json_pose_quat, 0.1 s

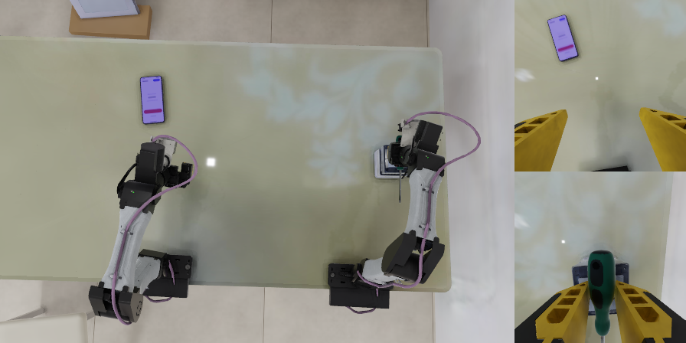R 376 -396 121, 29 -3 -96, 2 -100 4, 29. L 296 274 182, 44 -6 -90, -13 -99 0, 94. Camera 133 14 1422, 12 1 -99, 5 -100 0
{"right": {"position": [0.376, -0.396, 0.121], "rotation": [0.016, 0.989, 0.014, 0.148], "gripper": 0.029}, "left": {"position": [0.296, 0.274, 0.182], "rotation": [0.016, 0.972, -0.062, 0.225], "gripper": 0.094}}

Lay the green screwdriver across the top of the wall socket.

{"right": {"position": [0.386, -0.395, 0.128], "rotation": [0.005, 0.986, 0.021, 0.168], "gripper": 0.009}}
